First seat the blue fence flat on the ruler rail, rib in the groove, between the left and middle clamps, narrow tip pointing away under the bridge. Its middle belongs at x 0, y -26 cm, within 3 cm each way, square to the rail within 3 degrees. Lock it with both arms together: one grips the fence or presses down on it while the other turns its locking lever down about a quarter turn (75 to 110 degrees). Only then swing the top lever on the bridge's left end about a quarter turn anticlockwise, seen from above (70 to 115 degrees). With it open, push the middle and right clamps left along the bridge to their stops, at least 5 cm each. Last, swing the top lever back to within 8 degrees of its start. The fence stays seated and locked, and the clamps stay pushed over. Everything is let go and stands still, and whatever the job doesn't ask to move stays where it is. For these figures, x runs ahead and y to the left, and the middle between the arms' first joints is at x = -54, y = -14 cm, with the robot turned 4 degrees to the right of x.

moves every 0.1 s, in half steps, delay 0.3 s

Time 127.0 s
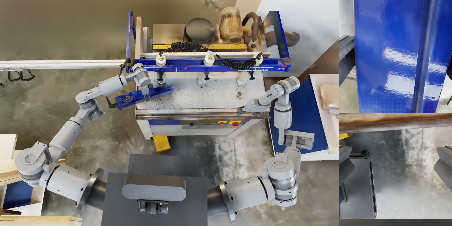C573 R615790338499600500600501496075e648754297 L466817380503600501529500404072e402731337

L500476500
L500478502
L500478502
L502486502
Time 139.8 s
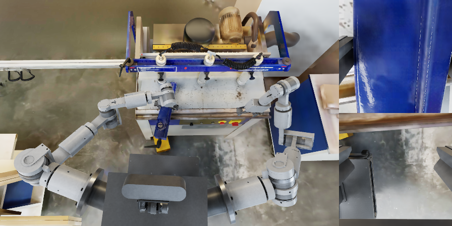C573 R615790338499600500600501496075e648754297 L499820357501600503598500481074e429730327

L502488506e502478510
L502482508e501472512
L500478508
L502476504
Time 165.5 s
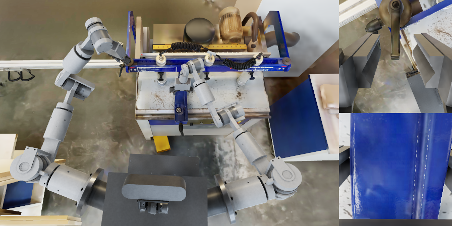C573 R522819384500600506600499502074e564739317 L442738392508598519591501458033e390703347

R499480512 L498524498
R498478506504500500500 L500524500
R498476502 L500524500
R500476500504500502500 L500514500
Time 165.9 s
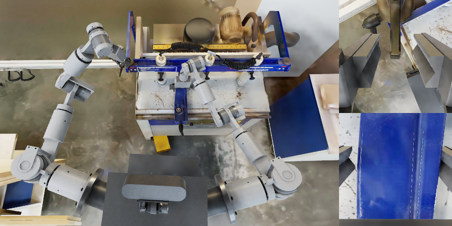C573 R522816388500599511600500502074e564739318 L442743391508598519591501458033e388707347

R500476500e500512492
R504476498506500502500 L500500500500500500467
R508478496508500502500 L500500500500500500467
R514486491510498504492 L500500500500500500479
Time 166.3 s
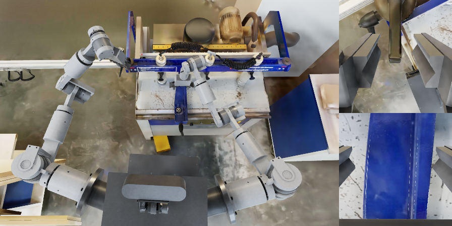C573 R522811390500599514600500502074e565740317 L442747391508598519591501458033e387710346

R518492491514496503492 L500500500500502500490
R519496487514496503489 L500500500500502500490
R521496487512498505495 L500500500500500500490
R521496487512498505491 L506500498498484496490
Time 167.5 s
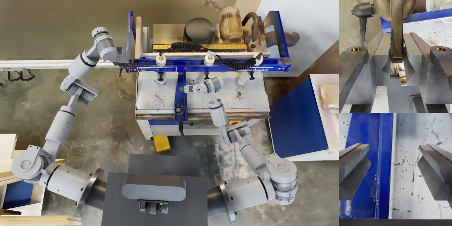C573 R533804385489590541599508508046e581765299 L446747390508598519599494491011e392711346

R524496493510498504495 L516500503498466492490
R522496495510498504493 L514500503498466494490
R522496495510498504500 L514500503498466494490
R524498497510498504494 L514500505498466492490
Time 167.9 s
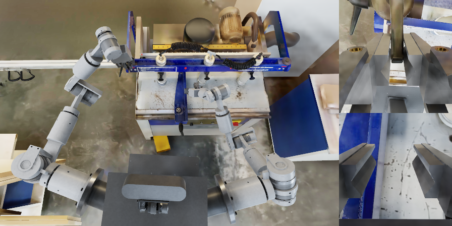C573 R538802384485586549599511511036e589771293 L449747390508598519598489518011e397712345

R524498499508498504500 L516500505498466492490
R524496499508498504494 L514500507496466494490
R524496499508498504500 L512500509496466494490
R524498501506498502495 L512500509498466494490
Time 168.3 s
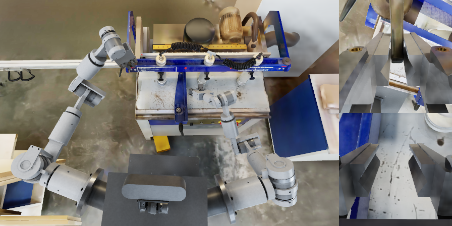C573 R543802383482581555598513513029e596775288 L452747391508598519589484543012e401712345

R524498503506500502500 L512500509498466494490
R524498503506500502500 L512500509498466492490
R522498501506498502500 L511500512498468492490
R522496503506498502495 L509500514498468494490
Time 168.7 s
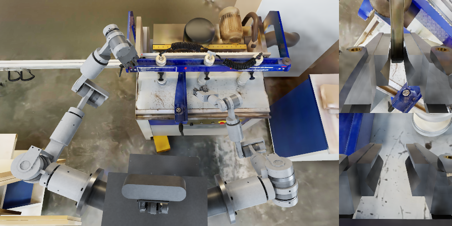C573 R548801384480578559598514515022e602777284 L455747393507598519574482565012e405711344

R522498503506498502495 L509500514498466494490
R522498503506498502494 L509500514496466492490
R524498503506500502500 L507500514496466492490
R524498503506500502500 L504500508500482498490
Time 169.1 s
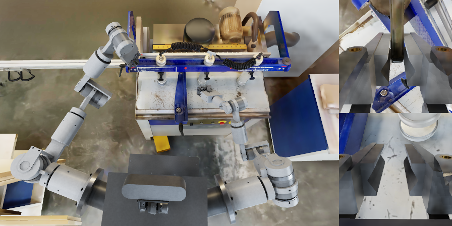C573 R553800385478575563598514516018e607778280 L458746396508598519553479582012e408710343

R522498503504498502500
R522496503506498502500
R522496503506500502500
R512500499
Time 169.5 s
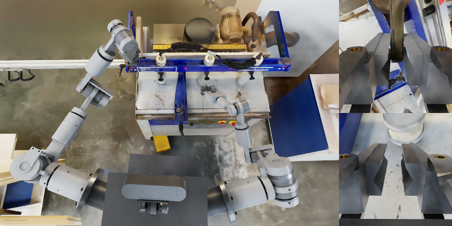C573 R558800386477572566597515517014e612779277 L459746398508598519536479591012e410709343

R510498500502498500494
R514498501504498502494
R514498501
R512498499504498500500
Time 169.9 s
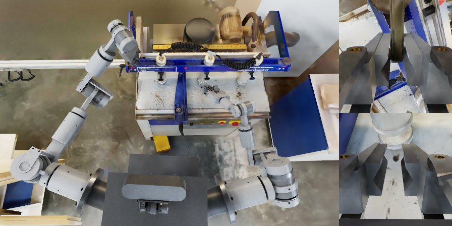C573 R562799387477570568597516518014e616779274 L459746398508598519536479591012e411709343

R512496501
R512498501504500502500
R508498500
R508500498
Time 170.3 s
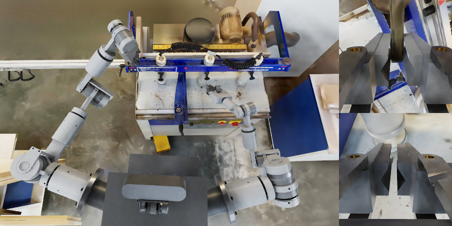C573 R565799388475567570597516519005e620779272 L459746398508598519536479591012e411709343

R508498500502498500500
R506498500
R506500500
R504498500502500500500
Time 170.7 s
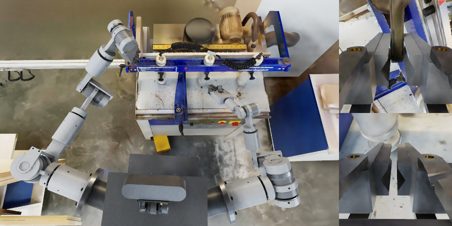C573 R568799389475566571597516520005e622779270 L459746398508598519536479591012e411709343

R504498498
R504500498502500502500
R502498500502498502494
R502500498502498500494
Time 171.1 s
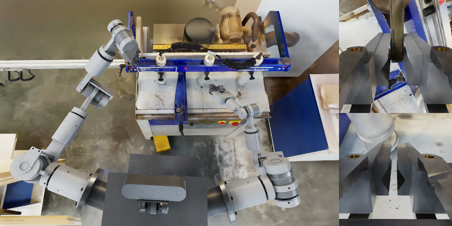C573 R569799389475565572597516520005e623779269 L459746398508598519536479591012e411709343

R504498498
R504498498
R502498500
R502500498
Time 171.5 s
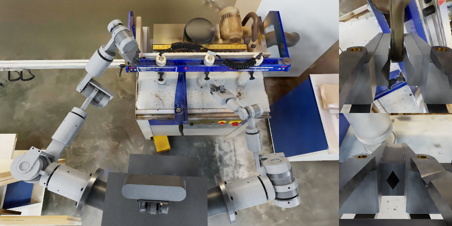C573 R570798390474564572596516521000e625779268 L459746398508598519536479591012e411709343

R502498498
R504498498502500500500
R504498500e514498493
R502500500
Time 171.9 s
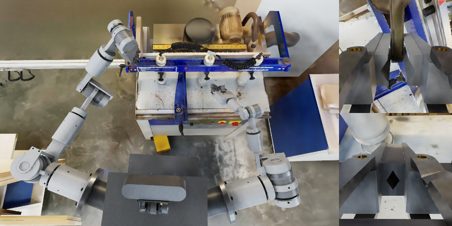C573 R571798390474564573597516521000e625779268 L459746398508598519536479591012e411709343

R502498498502498502500
R500498496
hold
hold
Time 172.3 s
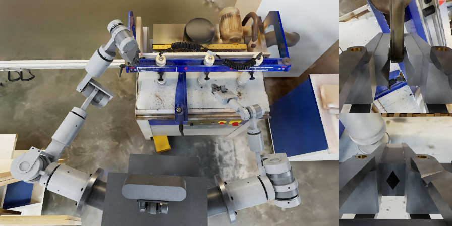C573 R572798390474563573596516521000e627779267 L459746398508598519536479591012e411709343

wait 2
R496500510
R495500520
R495498524
R495500522
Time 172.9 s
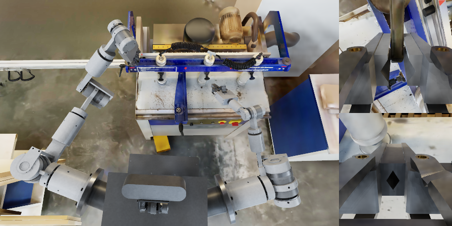C573 R572798390473562573596516521000e628778267 L459746398508598519536479591012e411709343

R495498522
R495498524
R495498524
R495500524
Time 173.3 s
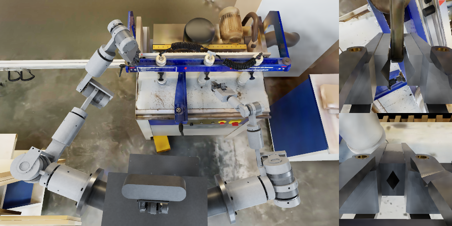C573 R572798394473562573596516521000e627778270 L459746398508598519536479591012e411709343

R495500524
R493498522
R495498522
R495498524
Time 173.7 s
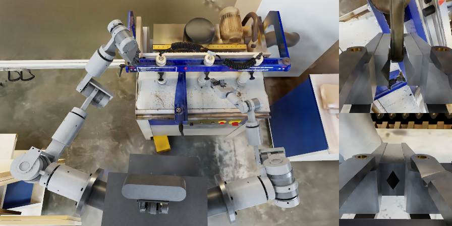C573 R571798400473562573596516521000e625777275 L459746398508598519536479591012e411709343

R491498522
R489498521
R485500517
R481500513
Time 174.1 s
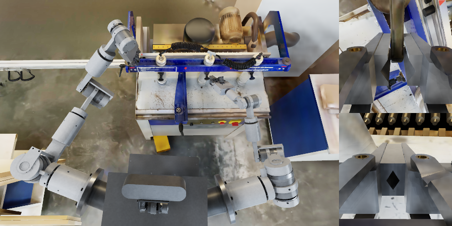C573 R569798405473562573596517521000e623776279 L459746398508598519536479591012e411709343

R478500505
R478498501
R476498499
R476500499
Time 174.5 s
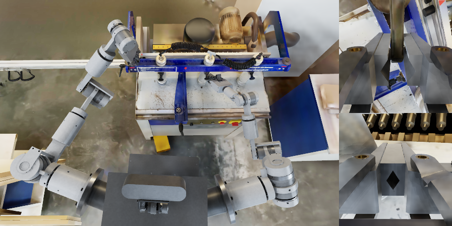C573 R566798408473562574596516521000e620776282 L459746398508598519536479591012e411709343

R476500499
R474498499
R474500499
R476500499
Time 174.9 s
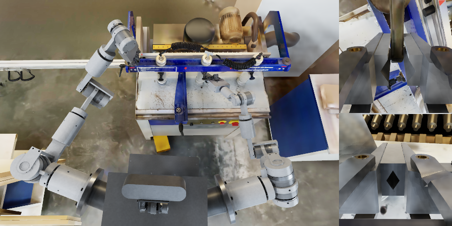C573 R562798408474562574596515522000e616776283 L459746398508598519536479591012e411709343

R476498499
R476500499
R476500499
R478498497
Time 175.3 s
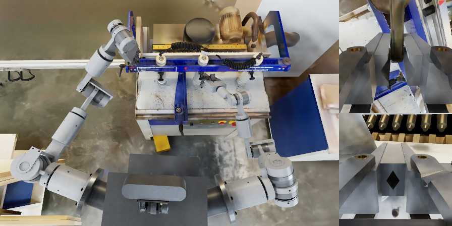C573 R558798408474562574596515522000e613776284 L459746398508598519536479591012e411709343

R482498499
R484500499
R484500499
R484500499
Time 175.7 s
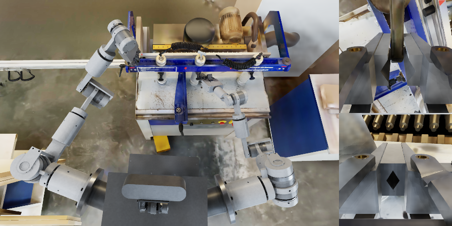C573 R553798408474562574596515521000e610776284 L459746398508598519536479591012e411709343

R488500499
R494500498
R504498492
R511496485
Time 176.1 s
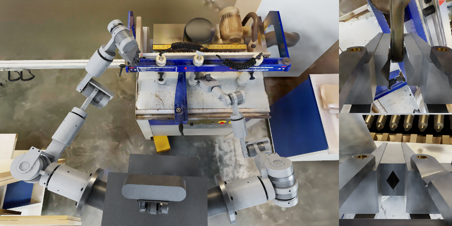C573 R551798408474562574597515521000e608776284 L459746398508598519536479591012e411709343

R513498481
R515500483
R513500479
R511500477
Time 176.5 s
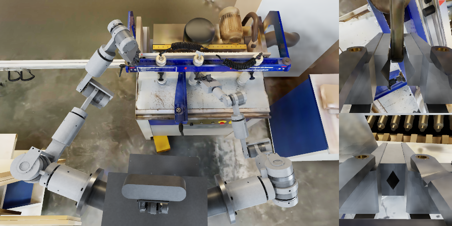C573 R552797407473562574596516522000e609777283 L459746398508598519536479591012e411709343

R505502476
R503504476
R503502476
R503502476
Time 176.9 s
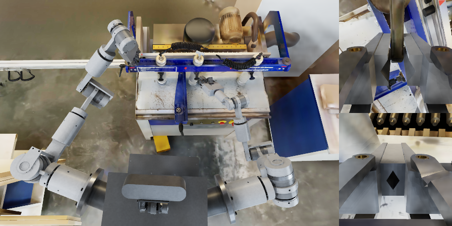C573 R554797402473562574596516522000e612778280 L459746398508598519536479591012e411709343

R503502486
R501502488
R501500484
R501500484
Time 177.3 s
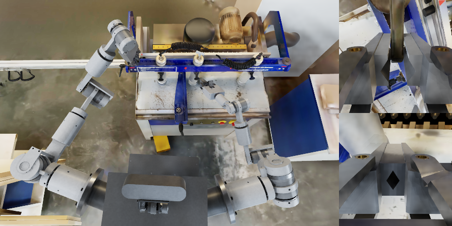C573 R554798397473562574596516522000e613779276 L459746398508598519536479591012e411709343

R501500486
R503500486
R503500488
R502500490
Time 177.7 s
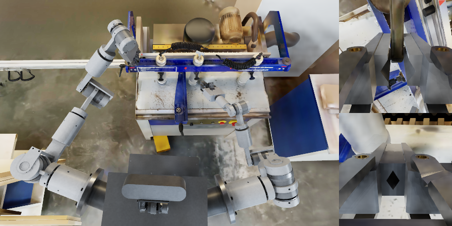C573 R555798394473562574596516522000e614780274 L459746398508598519536479591012e411709343

R501494486
R503488482
R505484484
R505482486
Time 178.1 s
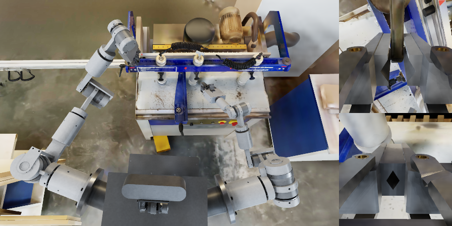C573 R555797392473562574596516522000e614780272 L459746398508598519536479591012e411709343

R502490492
hold
hold
hold
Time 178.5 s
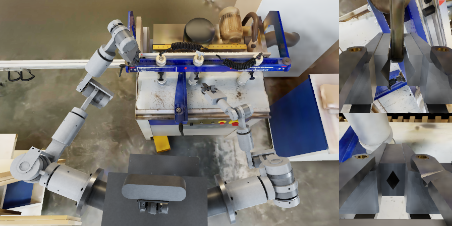C573 R556794389473562574596516522000e615780271 L459746398508598519536479591012e411709343

R512508501498500500500e504500498
R546526504494500498500e520498493
R588546506490498496500e541496484
R624554506488498497500e559492477
R654550507490500498500e573486471
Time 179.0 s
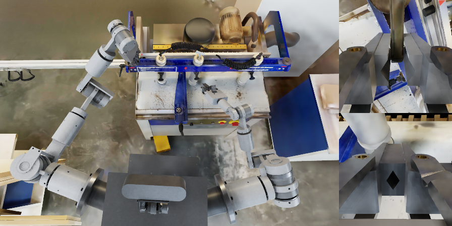C573 R558795389473563573596516522000e617780270 L459746398508598519536479591012e411709343

R674536506494500500500e583482466
R686514504498500504500e584476464
R688490506504502504500e583470466
R678470506508504502500e575468471
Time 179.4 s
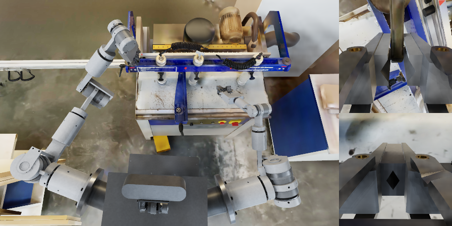C573 R587806390473569567596516522000e629778266 L459746398508598519536479591012e411709343

R654460503510504504500e563470473
R616460501510504502500e547476478
R572472501508504500500e527484487
R528488501e510494496
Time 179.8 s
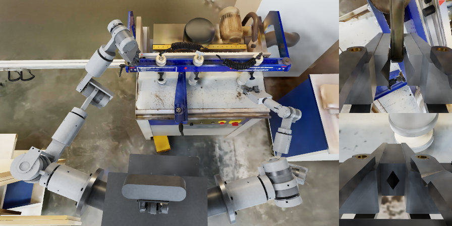C573 R625803391472566570596517522000e645772259 L459746398508598519536479591012e411709343

R504498500
hold
hold
hold
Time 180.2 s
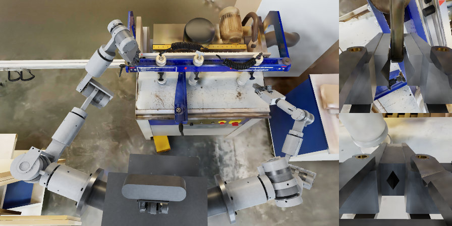C573 R638798391474562574596516521000e651769257 L459746398508598519536479591012e411709343

R498500510
R497500520
R495500524
R497500524
R497498524
R495498522
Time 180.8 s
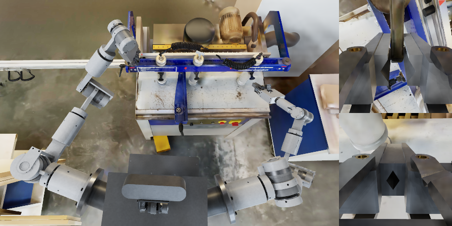C573 R637798394473562574596516521000e650769259 L459746398508598519536479591012e411709343

R495498524
R497500524
R497498524
R495498524
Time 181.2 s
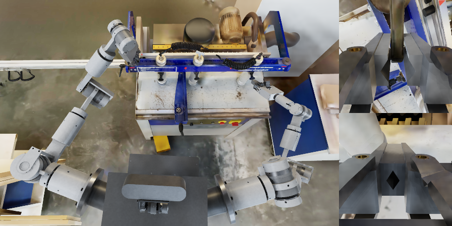C573 R637798399473562574596516521000e649769264 L459746398508598519536479591012e411709343

R495500524
R495500522
R493498522
R491498520
